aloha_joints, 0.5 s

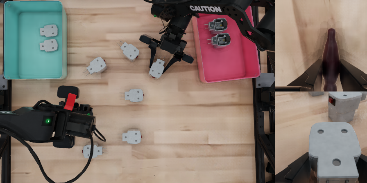R joints -39 142 91 -67 -63 -120, 104 -81 25, -83 39 -40, 42 91 0, 42. L joints -11 97 49 -42 0 -7, -53 207 19, 0 0 -100, -100 9 0, 16. Camera -3 3 700, 4 -2 -100, -1 -100 2
[-0.193, 1.696, 0.851, -0.731, 0.008, -0.114, 0.21, -0.675, 2.473, 1.584, -1.168, -1.096, -2.096, 0.52]

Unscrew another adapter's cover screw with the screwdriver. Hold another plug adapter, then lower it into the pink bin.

[-0.193, 1.707, 0.839, -0.708, 0.008, -0.114, 0.15, -0.675, 2.473, 1.584, -1.168, -1.096, -2.096, 0.43]
